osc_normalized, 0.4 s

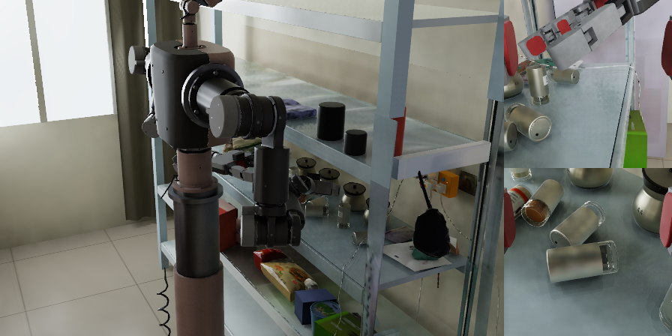R 447 35 121, 58 72 -40, 77 -64 -4, 106. L 323 181 152, 28 -96 10, -95 -29 -11, 106. Base. Camera -512 -1553 869, 38 86 -34, 91 -41 0

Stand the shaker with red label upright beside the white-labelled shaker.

[-0.017, 0.035, -0.035, -0.025, 0.019, 0.034, -1.00, 0.000, 0.000, 0.000, 0.000, 0.000, 0.000, -0.99, 0.000, 0.000, 0.000]
